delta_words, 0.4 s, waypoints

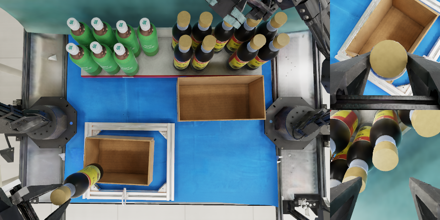R 177 531 295, 0 100 0, -73 0 68, 54. L -252 494 -170, 50 81 31, 53 -1 -85, 35. Camera 870, -2 100 6, 100 2 0

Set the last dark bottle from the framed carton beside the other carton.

R right 36 down 1 near 100 cw 4 tipright 1 open 1 L right 144 up 17 away 34 tipaway 1 cw 18 close 35
